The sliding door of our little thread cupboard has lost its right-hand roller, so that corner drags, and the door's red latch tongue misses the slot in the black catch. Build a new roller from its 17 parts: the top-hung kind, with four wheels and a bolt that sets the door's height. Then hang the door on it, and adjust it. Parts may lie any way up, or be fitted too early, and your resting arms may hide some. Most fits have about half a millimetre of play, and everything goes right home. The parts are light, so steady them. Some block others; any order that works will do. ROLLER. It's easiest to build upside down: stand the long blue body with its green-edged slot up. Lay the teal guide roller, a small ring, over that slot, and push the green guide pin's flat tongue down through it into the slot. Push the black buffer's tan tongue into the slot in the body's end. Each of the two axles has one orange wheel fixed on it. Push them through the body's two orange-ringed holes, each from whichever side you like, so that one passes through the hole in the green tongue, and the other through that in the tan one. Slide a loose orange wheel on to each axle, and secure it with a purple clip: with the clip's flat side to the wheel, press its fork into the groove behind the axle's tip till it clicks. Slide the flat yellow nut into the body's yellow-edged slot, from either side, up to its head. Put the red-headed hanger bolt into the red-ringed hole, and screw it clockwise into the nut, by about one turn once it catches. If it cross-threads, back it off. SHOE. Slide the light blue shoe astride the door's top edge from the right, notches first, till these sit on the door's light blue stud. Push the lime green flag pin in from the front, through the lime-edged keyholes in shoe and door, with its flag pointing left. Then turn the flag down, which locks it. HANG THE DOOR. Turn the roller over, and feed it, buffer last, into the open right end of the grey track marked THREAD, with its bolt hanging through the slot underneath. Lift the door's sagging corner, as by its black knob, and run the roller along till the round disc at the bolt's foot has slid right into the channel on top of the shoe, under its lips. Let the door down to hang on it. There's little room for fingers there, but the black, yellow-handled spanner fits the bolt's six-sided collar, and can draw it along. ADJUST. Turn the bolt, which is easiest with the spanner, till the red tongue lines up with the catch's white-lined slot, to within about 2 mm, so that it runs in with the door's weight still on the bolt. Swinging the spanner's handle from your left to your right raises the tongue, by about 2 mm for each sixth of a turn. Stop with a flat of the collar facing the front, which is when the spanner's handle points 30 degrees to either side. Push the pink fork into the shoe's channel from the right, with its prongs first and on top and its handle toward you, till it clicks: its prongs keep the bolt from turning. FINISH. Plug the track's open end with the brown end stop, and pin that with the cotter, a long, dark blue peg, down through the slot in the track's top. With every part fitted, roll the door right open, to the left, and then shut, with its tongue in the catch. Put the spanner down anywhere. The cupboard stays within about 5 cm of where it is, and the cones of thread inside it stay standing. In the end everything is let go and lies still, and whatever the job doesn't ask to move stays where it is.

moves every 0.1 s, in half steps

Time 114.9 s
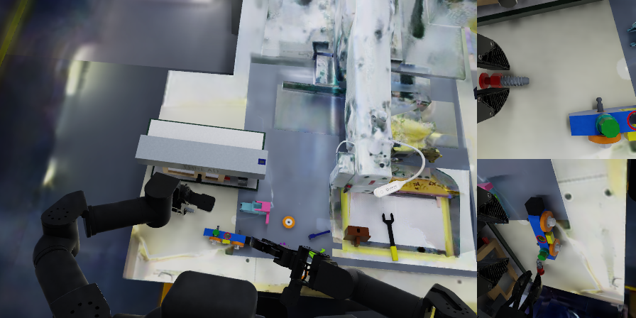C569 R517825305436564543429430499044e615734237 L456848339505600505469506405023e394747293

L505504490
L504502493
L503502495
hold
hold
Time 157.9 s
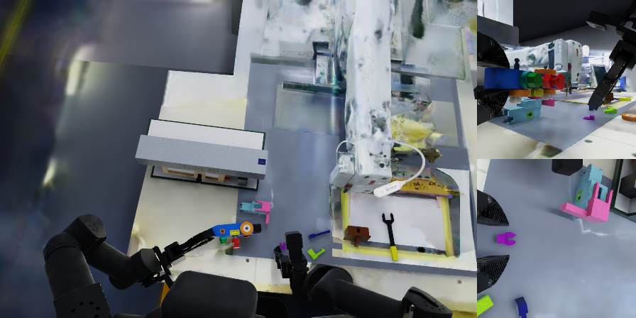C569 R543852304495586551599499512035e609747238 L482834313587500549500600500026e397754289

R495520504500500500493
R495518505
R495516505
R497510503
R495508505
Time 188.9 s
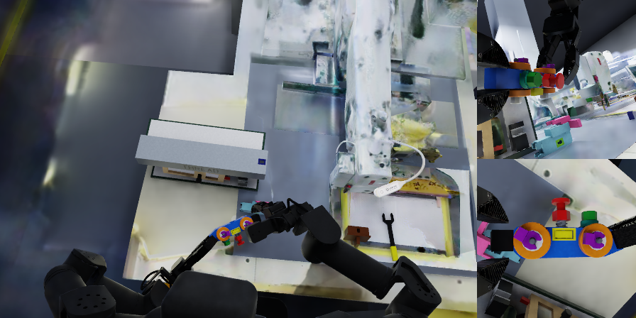C569 R518824324463591520461465585044e603751252 L484822307570484569488594533026e395768270

hold
hold
R498500499500500500460
R498500499500500500460
R498500499500500500465
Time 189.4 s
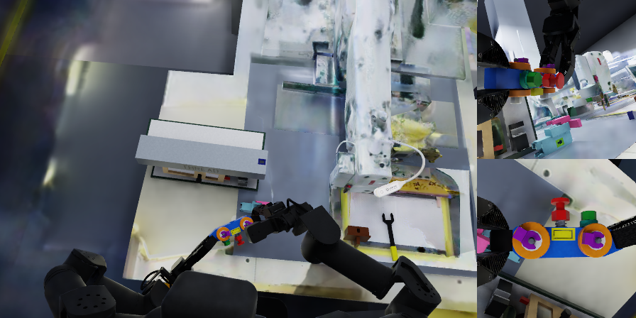C569 R517824323463591520461465585026e602752252 L484822307570484569488594533026e395768270

R498502501500500500475
R498500501500500500475
R500500500500500500475
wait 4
L500498500500500500515
L500500500500500500515
L500500500500500500513
L496504501500498500506
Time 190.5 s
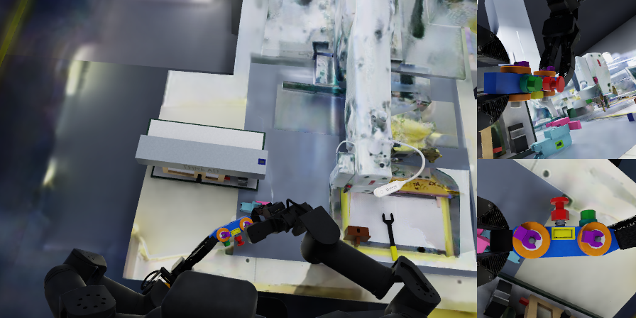C569 R517824323463591520461465585026e602752252 L484822307570483569489594534039e395768270

L496504501
L498504501
hold
hold
L484506488
L471508473
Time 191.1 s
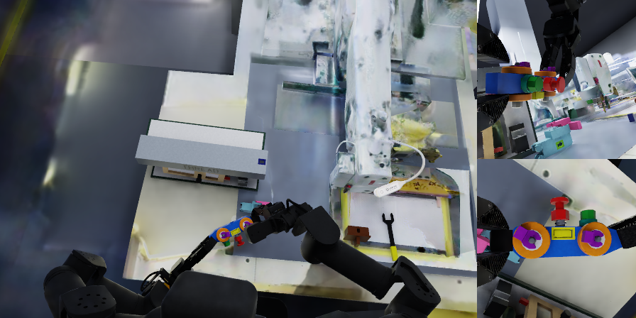C569 R517824323463591520461465585026e602752252 L483822307570483569489594534040e395769269

R544486523524510504490 L461512465
R591474543546518508490 L463510465
R624474541551524504490 L477506479
R619476537552522506490 L491504492
R614476536552522506490
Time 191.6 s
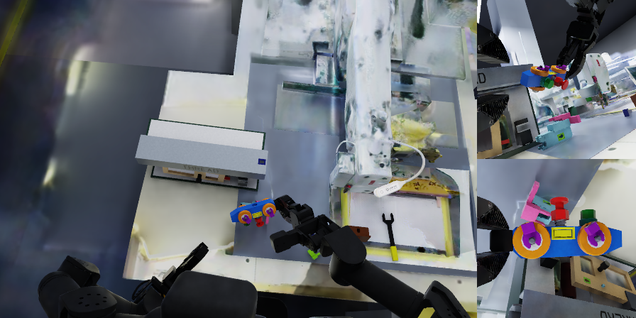C569 R539816336463570561478429567026e614739236 L477824300570484570489594533040e391769265

R621480536549522505490
R619480539550522507490
R618480541552522506490 Le490498488
R603480546552524506490 Le490498488
R587480548552524506490 L496502501
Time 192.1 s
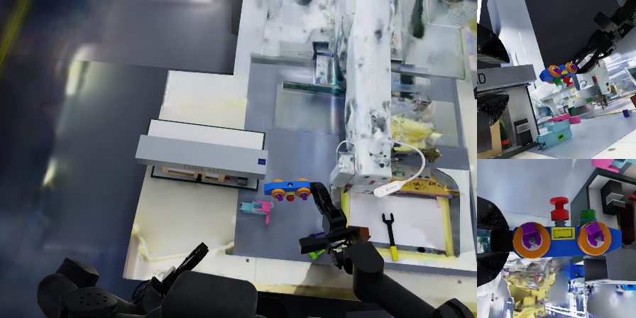C569 R566808348475529592494404528026e615736230 L477824300570484570489594533040e391769264

R548480559552522508490 L498500501
R524482568552522506490e439618511
R485490548531514506490e446594509
R469498523511508503490
R460498512
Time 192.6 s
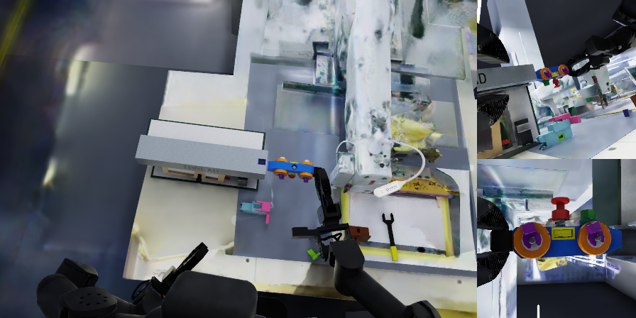C569 R566804358486501599499400501026e606754232 L477824300570483570489594533040e390769263

R455498509
R472498504
R490498501
hold
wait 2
R498500499501500504490
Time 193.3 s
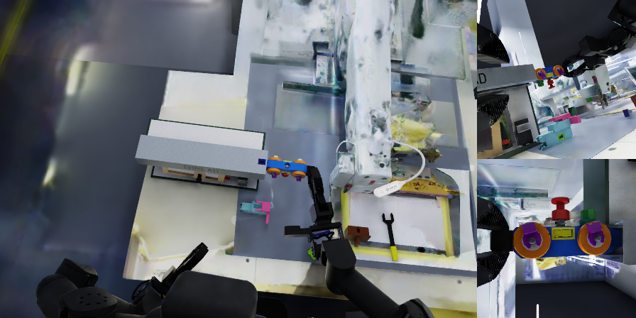C569 R562804359486500599500400500026e603757233 L477824300570483570489594533040e390769263

R497500497500498506490
R493502498
R492500502
R478498504
R466500506
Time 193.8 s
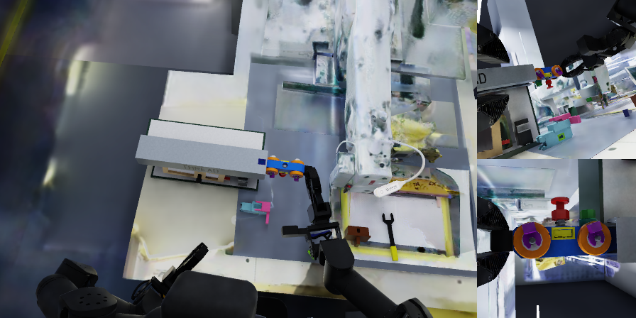C569 R559804359486500599501400501026e603758233 L477824300570483570489594533040e390769263

R457500504
R460500505
R459500503
R459500503
R459500503
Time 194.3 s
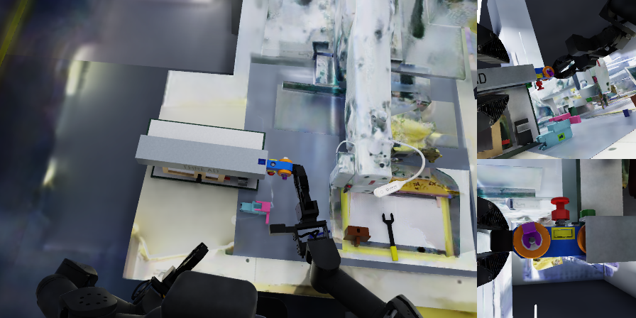C569 R549804360486500599502400500026e598762235 L477824300570483570489594533040e390769263

R459502503
R459502503
R460502505
R460500505
R460500505
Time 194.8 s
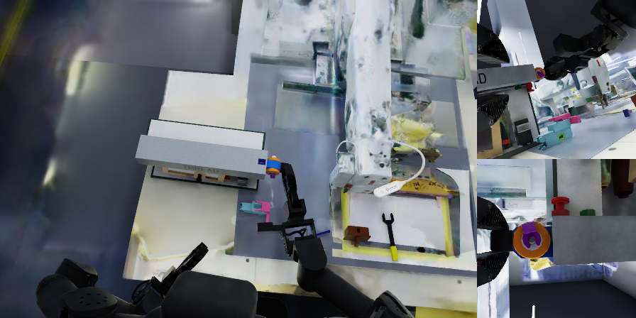C569 R540804362486500599502400500026e594767237 L477824300570483570489594533040e390769263

R476502503
R478502502
R480502502
R473500501
R485500500
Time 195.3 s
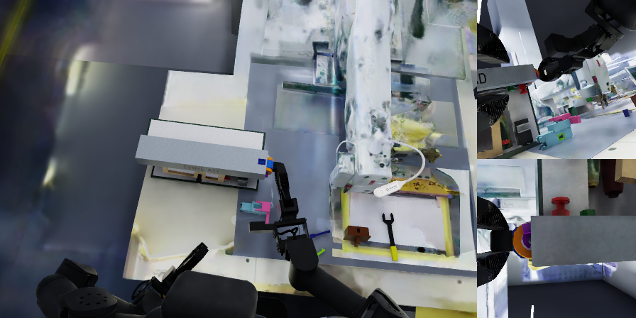C569 R535804362486500599502400500026e590769238 L477824300570483570489594533040e390769263

R486502502
R486502502
R482500501
R484502501
R482502501
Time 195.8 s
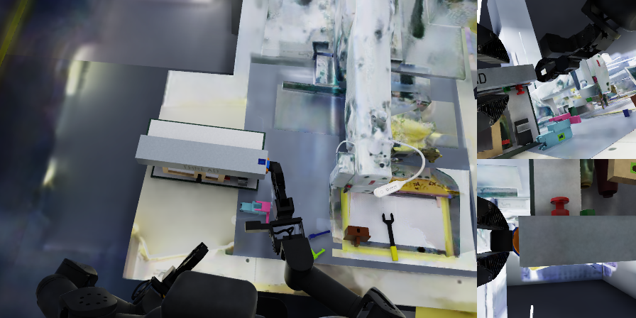C569 R531804363486500599502400500026e588770239 L477824300570483570489594533040e390769263

R488502501
R494500502
hold
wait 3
R499502498500500500540
R499502498500500500540
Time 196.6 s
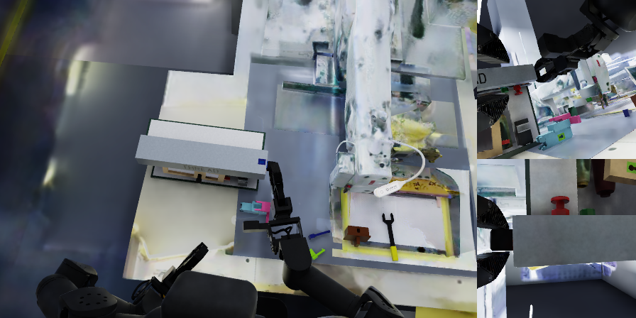C569 R530804363486500599502400500037e588771240 L477824300570483570489594533040e390769263

R500502500500500500540
R500504500500500500534
R502502499500500500520
R499502498498500501512
R499502498498500501505
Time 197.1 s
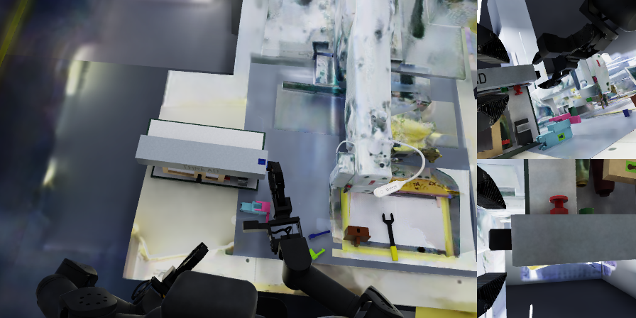C569 R530804363485500599502400500079e588771239 L477824300570483570489594533040e390768263

hold
R502502499
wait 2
R505506467499502502500 L483486520476496474500
R508508435498504507500 L463472540453490445500
R497538430490514536500 L451462556446484434500
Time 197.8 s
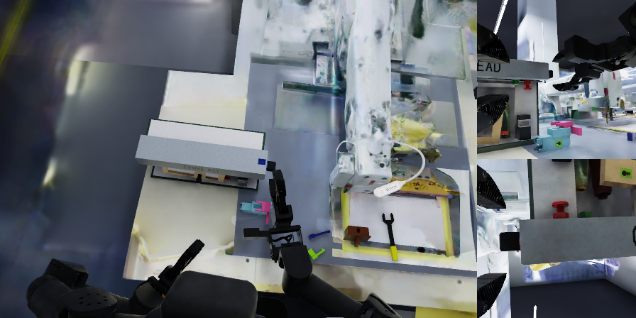C569 R531806355489501599508400502080e587771234 L472821305563484576512599511040e385765263

R488562443481526566500 L456464556445484432500
R476570451479530579500 L464478564445484432500
R480568454480530576500 L472490577448484434500e481486493
R485570456480532574500 L483510592448484434500e501502498
R487574456478532575500 L485530600446484434500
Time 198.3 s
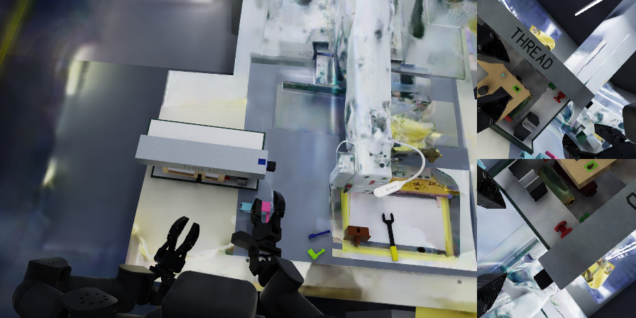C569 R526824343508519598570429508080e572780220 L465821323544496590567568471040e380760262

R485572454478532577500 L494536604448486434500
R489572453480534574500e431510441 L497536607448486434500
R487572454480534574500e435506446 L497536599448484434500
R487574454478532575500 L496532587448484434500
R492556465485524556500 L498532565446484434500
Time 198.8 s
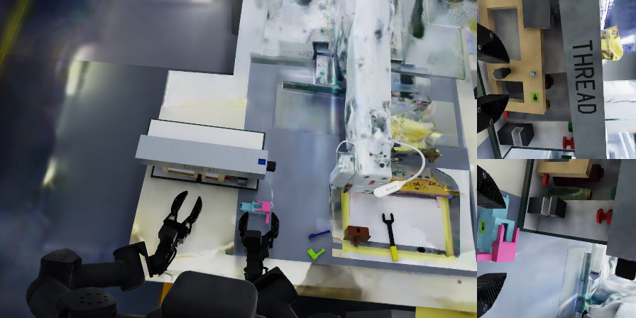C569 R522842332512545589599488493080e558782208 L464831346536519591593499464040e386764265

R497536476490518536500 L497530549446484436500
R499518490494508516500e509500504 L505528532446486434500
Re523500516 L505524526445486432500
R501498504 L501516518460490449500
R496498501 L502508514474492466500
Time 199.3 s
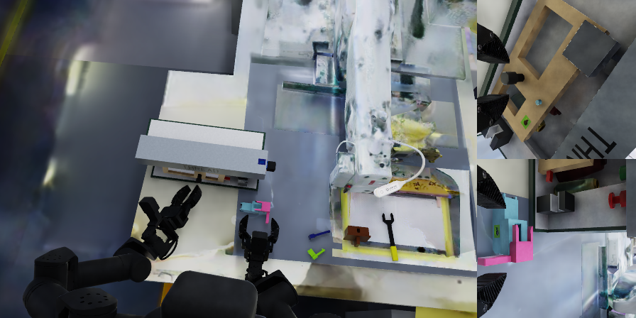C569 R522845330511549586599499488080e558782207 L464838354541538583580441487040e385763265

L501506504487496485500
Re511500509
Re511500509
hold
hold
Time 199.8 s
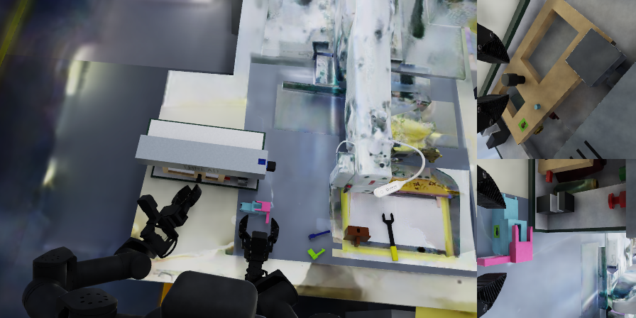C569 R521845330511549586599499488080e559782208 L464838354542539582578438490040e385763265

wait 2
R501508512501500502500 L508506512500500500494
R505514524501500504500 L513512523498500501494
R505512524 L515512525500500500495
R506508521e512504526 L511506524
R503508518e514502527 L509508518
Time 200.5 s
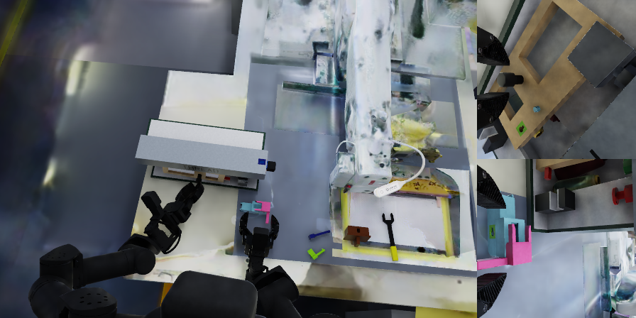C569 R522848334510549587599501487080e559783212 L466841358542539582578438490034e388765267

R503506518 L507506519
R501504510 L505504511
R500504508 L505504511
R499504511 L506504513
R500506515e510502522 L509504516
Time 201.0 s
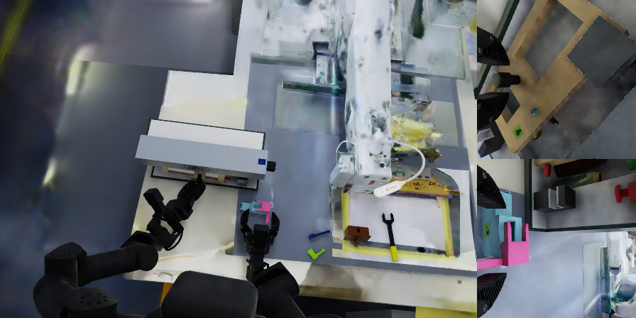C569 R522849336510549587599501488080e560783215 L468842361542539582578438490034e390766268

R500504515e513500523 L506504515
R503502510 L505502509
L501500504
hold
hold
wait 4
